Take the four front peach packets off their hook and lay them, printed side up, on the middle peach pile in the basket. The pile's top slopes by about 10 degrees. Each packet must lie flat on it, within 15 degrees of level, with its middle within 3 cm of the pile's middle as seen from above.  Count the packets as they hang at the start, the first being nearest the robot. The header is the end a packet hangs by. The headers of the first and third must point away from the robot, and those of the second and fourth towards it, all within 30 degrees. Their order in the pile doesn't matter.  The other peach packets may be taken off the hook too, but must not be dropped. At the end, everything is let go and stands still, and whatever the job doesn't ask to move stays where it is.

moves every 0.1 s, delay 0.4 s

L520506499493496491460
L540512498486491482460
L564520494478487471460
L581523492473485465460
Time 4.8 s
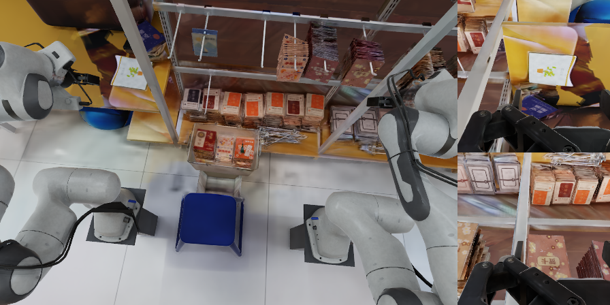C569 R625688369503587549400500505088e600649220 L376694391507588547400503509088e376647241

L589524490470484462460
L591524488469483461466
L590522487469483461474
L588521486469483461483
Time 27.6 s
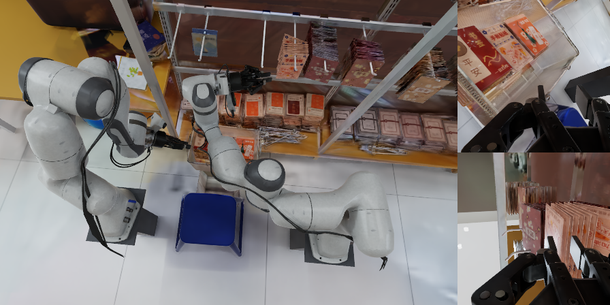C569 R542719419599498516484501599023e527703303 L453787371584555502544435438040e402636344

R501501502
hold
hold
hold
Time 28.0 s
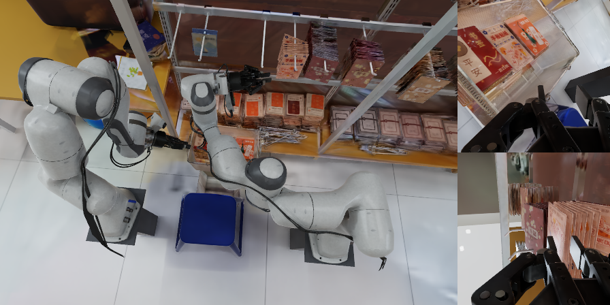C569 R541718418599500515485500599023e527701303 L453787371584555502544435438040e402636344

hold
hold
hold
hold
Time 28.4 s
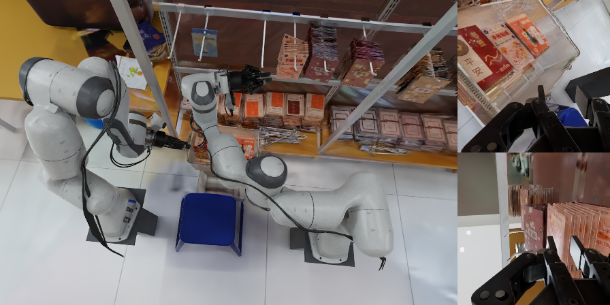C569 R542718419599501515485500599023e528701304 L453787371584555502544435438040e402636344

R510501501
R520502503500502499500
R521502504
R518502505500500500500e499489494
R513502506e499487493
R510503505500497501500
R509503504499497502500
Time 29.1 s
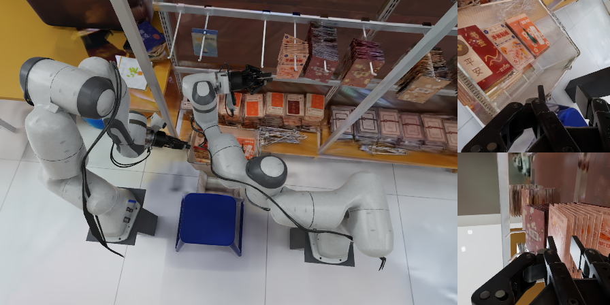C569 R544718418599500513487500599023e528701304 L453788371584555502544435438040e402636344

R509502503499497503500
R508502502499497503500
R508502501499497503500e499481491
R508502500499498503500e500481493
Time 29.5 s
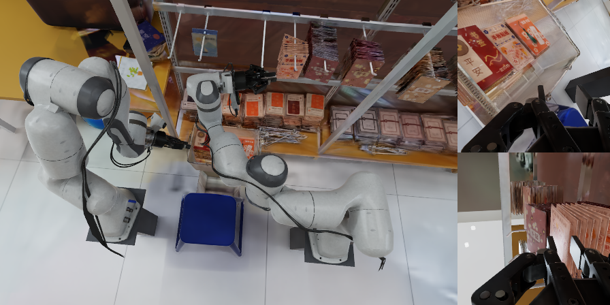C569 R547718419599498512488500599023e528700304 L453788371584555502544435438040e402636344

R509502500499499503500
R510503501499500504500
R511503502499500503500
R511503502
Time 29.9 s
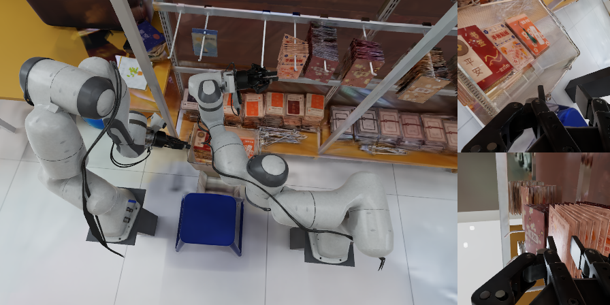C569 R549718420599497513487500599023e528699304 L453788371584555502544435438040e402636344

R511504503499501502500
R509503503
R507503503e501488500
R505502502e501488499
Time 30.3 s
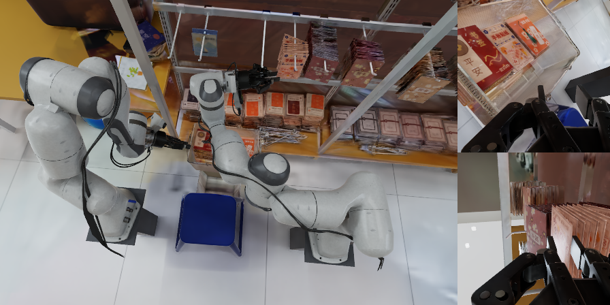C569 R551718420599498512488499599023e528697304 L453788371584555502544435438040e402636344

R503502501499499503500
R503502501499499503500
R503502500499499503500
R503502501
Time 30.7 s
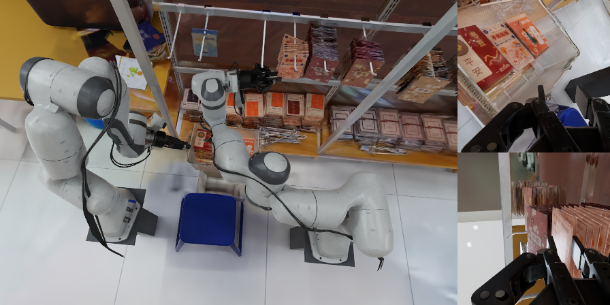C569 R552718420599497511489500599023e528697305 L453788371584555502544435438040e402636344

R503502501
R502501501
hold
hold
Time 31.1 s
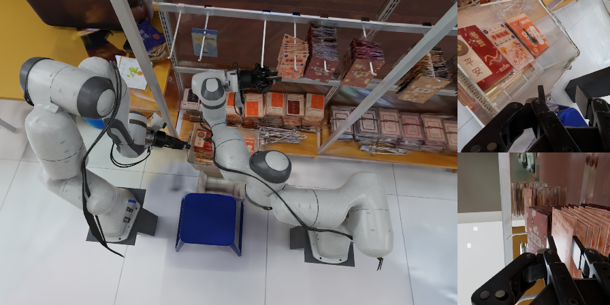C569 R552719420599498511489500599023e528695305 L453788371584555502544435438040e402636344

hold
hold
hold
hold
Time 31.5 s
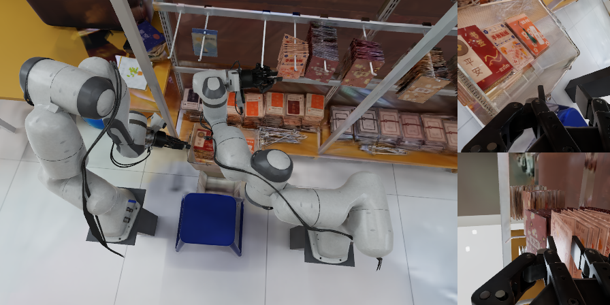C569 R553719420599501511489500599023e528694305 L453788371584555502544435438040e402636344

hold
R501499501500500500477
R501499501500500500477
R500499501500500500481
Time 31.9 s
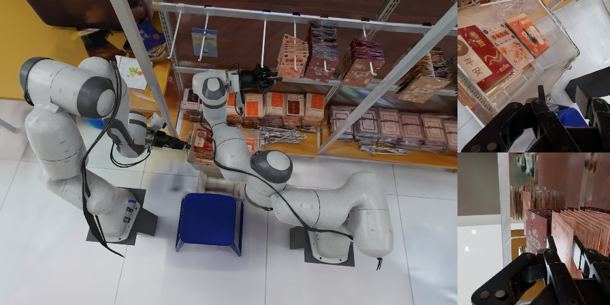C569 R553719420599500512488500599023e528693304 L453788371584555502544435438040e402636344

R500499501500500500490
hold
hold
hold
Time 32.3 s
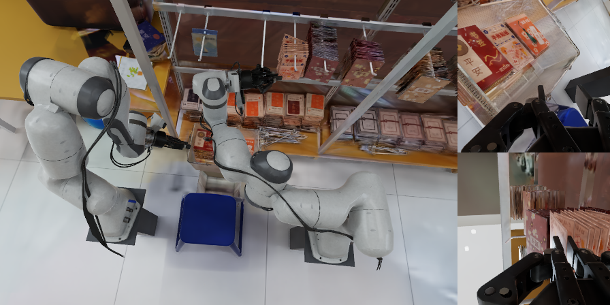C569 R553719420599500512488500599007e528693304 L453788371584555502544435438040e402636344

hold
hold
hold
hold
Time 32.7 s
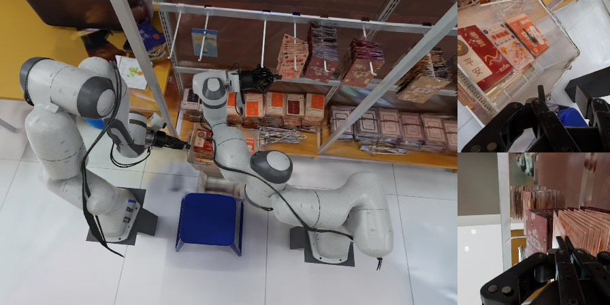C569 R553719420599500512488500599003e528693304 L453788371584555502544435438040e402636344

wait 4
R502500490497502500498
R505499480495504501498
R504498469493505501498
R502497459491506502498
R500496453488507502498
R499497452486507503498
R500497454484506503498
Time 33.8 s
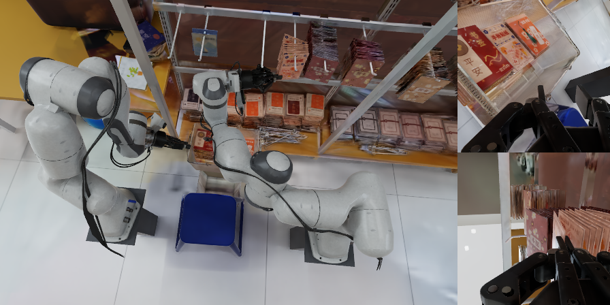C569 R553719419599500511489501599003e528693303 L453788371584555502544435438040e402636344

R501496455483506503498e500479474
R502492457483506503498e502478475
R503488458484505503497
R504484460486505503498
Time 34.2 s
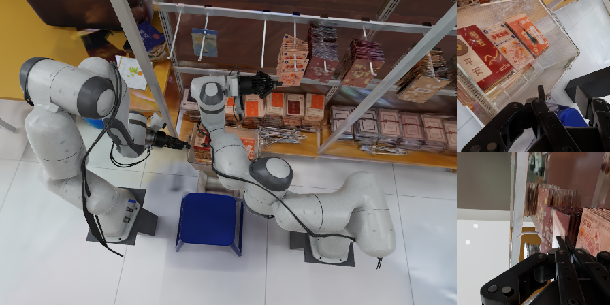C569 R552717409600500508492510599003e527690297 L453788371584555502544435438040e402636344

R506479461487505502497
R505474456490504501497
R504471452492503500497
R493494447495502508497
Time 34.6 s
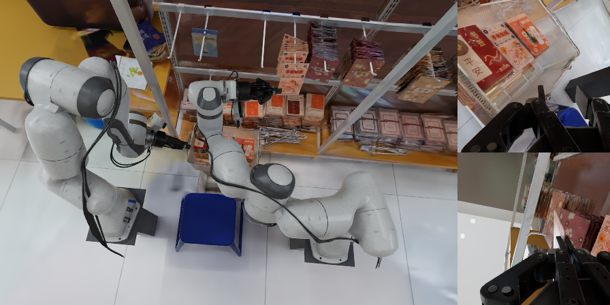C569 R551716400600503505494524597003e527686290 L453788371584555502544435438040e402636344

R481519443497501517497e511474460
R471549444499500527497e512475462
R465568446501500534497
R460578452503501538497
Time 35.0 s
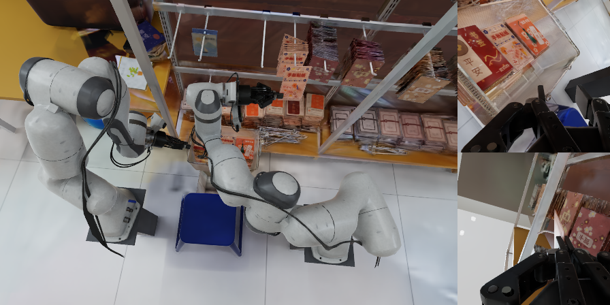C569 R550710390600505503496531595003e527681282 L453787371584555502544435438040e402636344

R456582458504502540497
R452580465504509541497e512478486
R449578469503515542497e509481497
R451570477501524540497
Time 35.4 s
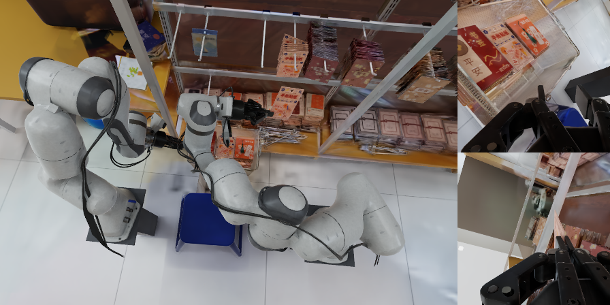C569 R540723376596529505486530594003e530676272 L453787371584555502544435438040e402636344

R455562483499530537497
R460554489496536533497
R463548494494539531498
R465542497492541529497
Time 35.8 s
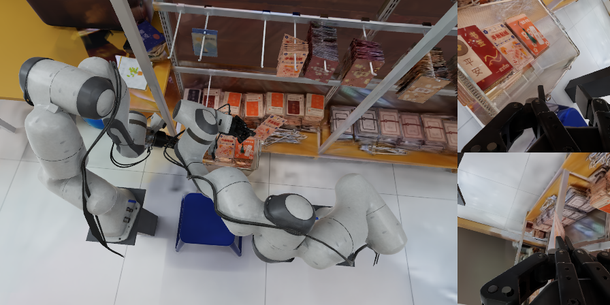C569 R524747367577564502482518597003e532672267 L453787371584555502544435438040e402636344

R465536497490542527498
R466531497489543525498
R467528497488544524498e505490539
R468525498488544522497e506491535
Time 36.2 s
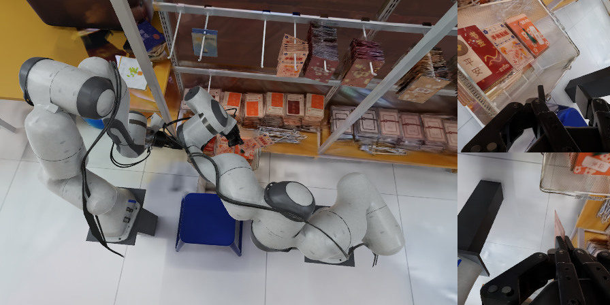C569 R514763365553584485504515599003e531671273 L453787371584555502544435438040e402636344

R469524499488544521498
R470525501488543521498
R471524503487544521498
R473523506487544521498
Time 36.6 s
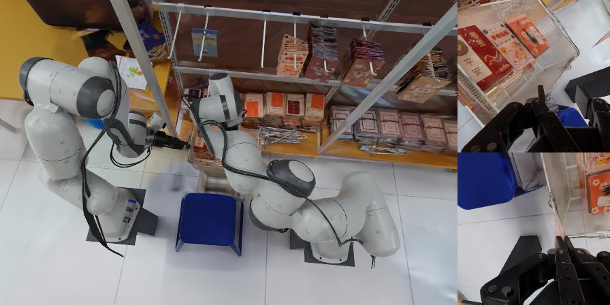C569 R506775368514591462541530586003e532669287 L453787371584555502544435438040e402636344

R475522510487544520498
R478523516488544520498
R480523521489544519498
R491526535490544517498
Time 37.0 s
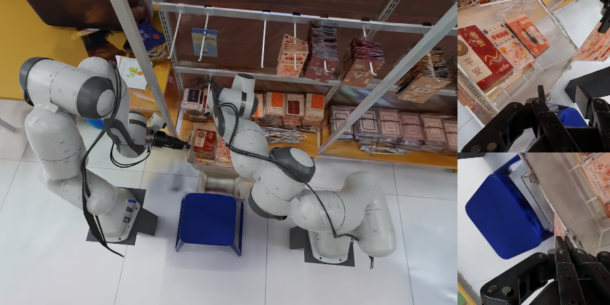C569 R499784371477586455564548560003e533670296 L453787371584555502544435438040e402636344

R501529547490544515498
R514534560491541512498
R523539569491538509498
R520547559493529507498e504544542
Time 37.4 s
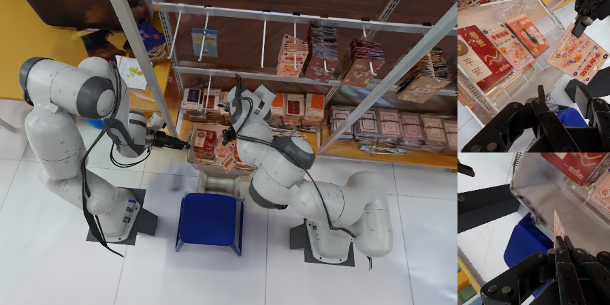C569 R494792376447577464571564530003e534671303 L453787371584555502544435438040e402636344

R512552548494520506498e503551537
R500541528496511504497
R492528513496505503497
R488514505497502502497
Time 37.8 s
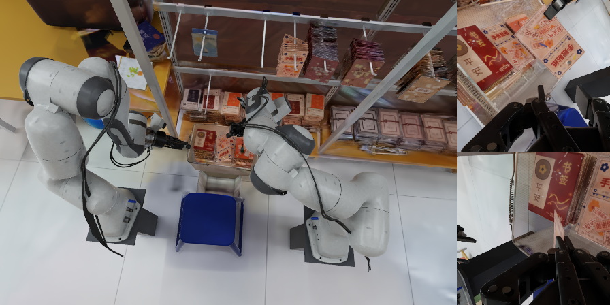C569 R500803394425566489566574493003e536677315 L453787371584555502544435438040e402636344

R487504503497501502497
R489500503497501502497
R491500502498502502497
R494502501
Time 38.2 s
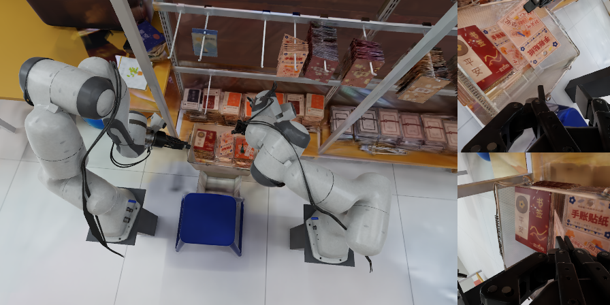C569 R505814402423563497563576484003e537686322 L453787371584555502544435438040e402636344

R497503500
R499503499
hold
hold
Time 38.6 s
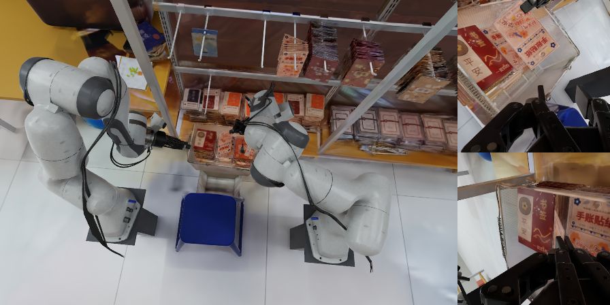C569 R503814403422563497562576483003e537687322 L453787371584555502544435438040e402636344

hold
R500498500
hold
hold
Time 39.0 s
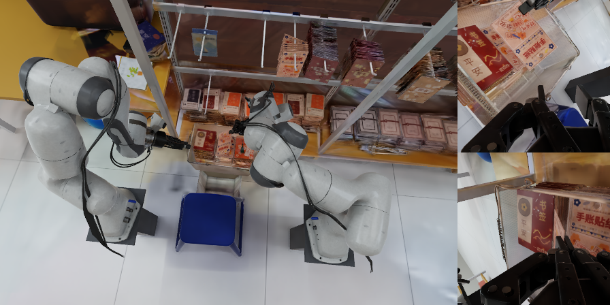C569 R502815403422562497562577481003e537689323 L453787371584555502544435438040e402636344

hold
R501509504
R501520507
R501526507
R501530506
R501527504
R500523502
R499516502
R498510502
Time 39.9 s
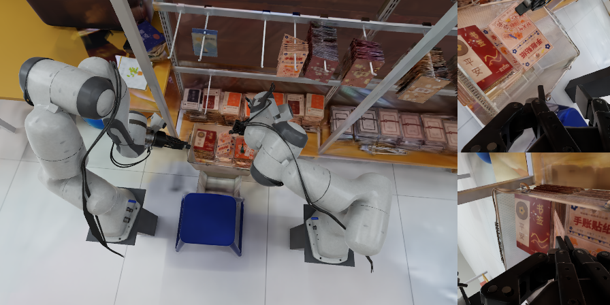C569 R502818404421561497561577481003e537691324 L453787371584555502544435438040e402636344

R499505502501498500538
R500503501501498500537
R501503501501499500534
R501503500501499500525
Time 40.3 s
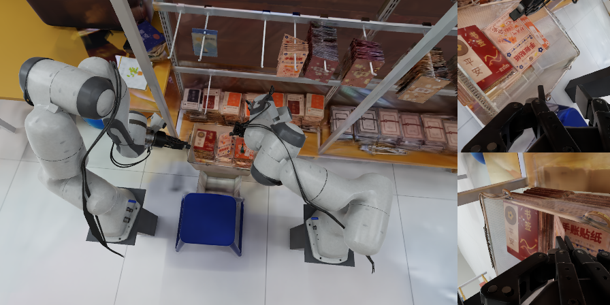C569 R503825405421561497561577480003e538696326 L453787371584555502544435438040e402636344

R501502499501499500516
R500502499501499500507
hold
hold
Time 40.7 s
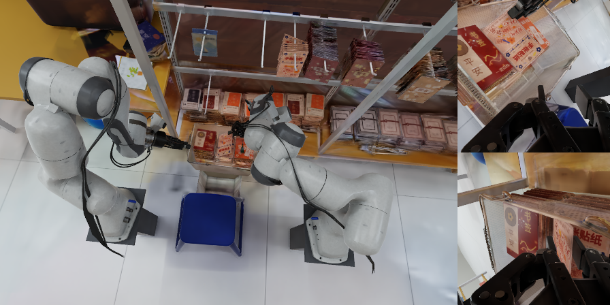C569 R503825405421561497561577480029e538697326 L453787371584555502544435438040e402636344

hold
hold
hold
hold
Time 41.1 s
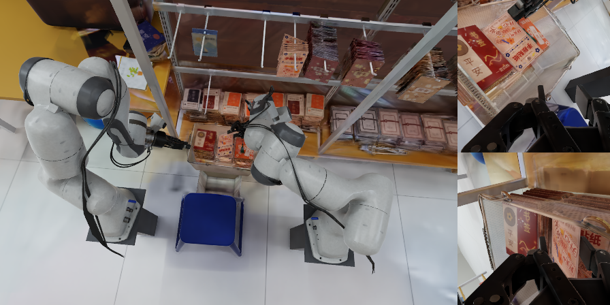C569 R503825405421561497561577480041e538697326 L453787371584555502544435438040e402636344

hold
R505494501
R510489501500501500500
R514476501
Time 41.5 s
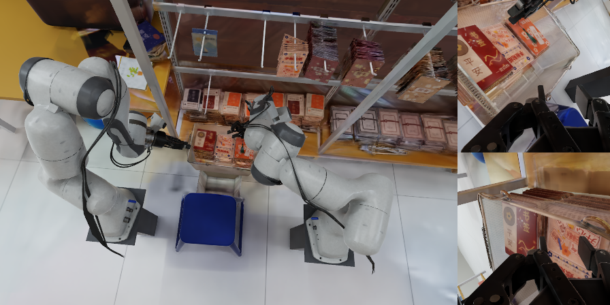C569 R503826405421561497561577481041e538697327 L453787371584555502544435438040e402636344

R518463499499502501500
R516444493
R513429487
R502426467502491496500
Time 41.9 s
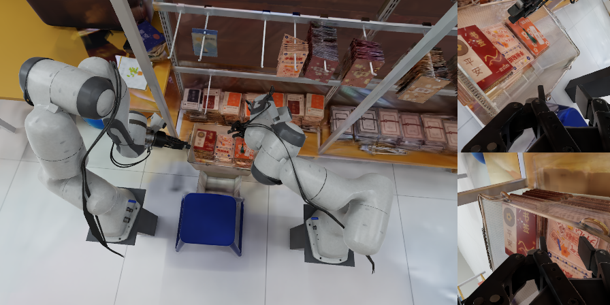C569 R503826405421561497561577481041e538697327 L453787371584555502544435438040e402636344

R493430448504482492500
R484447430506472487500
R480462420508466484500
R485476421509463481500
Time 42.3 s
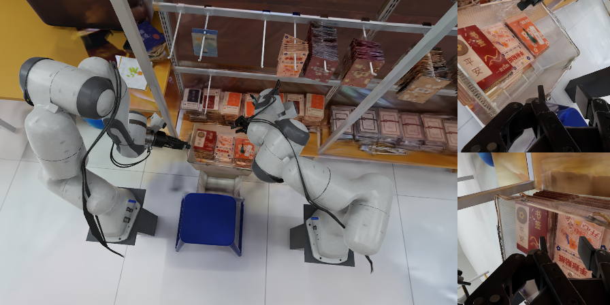C569 R508814407420560497560578482041e538689325 L453787371584555502544435438040e402636344

R492485428510462479500
R502489440511463477500
R508490449512464475500
R512490457513465474500
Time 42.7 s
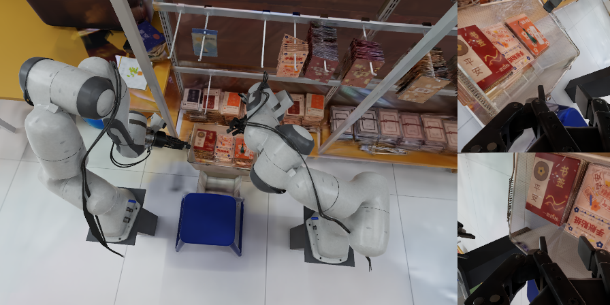C569 R501799391431569480570571505041e535677313 L453787371584555502544435438040e402636344

R513490463513465473500
R514491467514466473500
R517492471514466472500
R519493475515467471500e496524439
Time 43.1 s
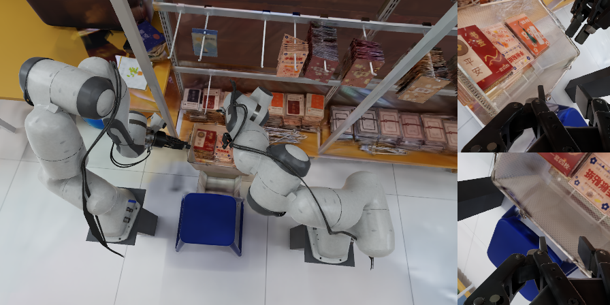C569 R498796372460584463575553540041e531674296 L453787371584555502544435438040e402636344

R520494478516467470500e497529438
R521493480516467469500
R522492480516467469500
R522489480516467469500
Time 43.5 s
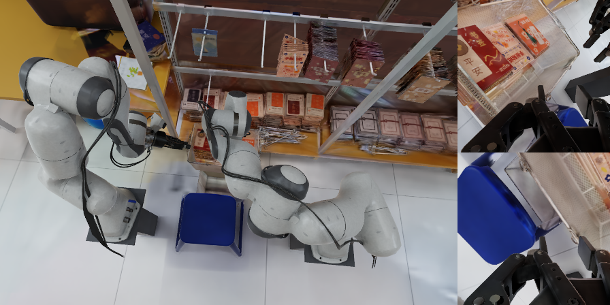C569 R501793359496593463565530570041e530674281 L453787371584555502544435438040e402636344

R522486481515468469500
R522484481515468470500
R521482482515467470500
R518479479515465470500 L522487510507501495483
